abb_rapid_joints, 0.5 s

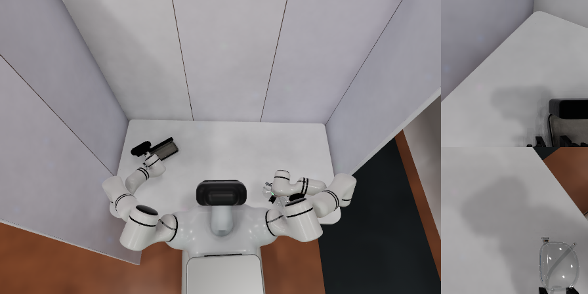R joints 25 79 -141 -125 -142 -89 20, 209 -263 84, 14 -10 -98, -78 61 -18, 28. L joints -36 -94 133 64 158 54 -264, 457 362 31, 45 28 -84, 53 -85 0, 25. Camera -183 6 1336, 48 -2 -88, -5 -100 -1
T_ROB_R: MoveAbsJ [24.9,78.9,-140.5,-124.8,-141.7,-89.1,20.1], vmax, fine, tool0;
T_ROB_R: g_MoveTo 28.1;
T_ROB_L: MoveAbsJ [-35.6,-93.7,133.3,63.5,158.0,53.8,-263.7], vmax, fine, tool0;
T_ROB_L: g_MoveTo 25.4;

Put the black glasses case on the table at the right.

T_ROB_R: g_MoveTo 0.0;
T_ROB_L: MoveAbsJ [-36.5,-95.3,133.4,59.1,157.7,51.1,-262.8], vmax, fine, tool0;
T_ROB_L: g_MoveTo 0.0;
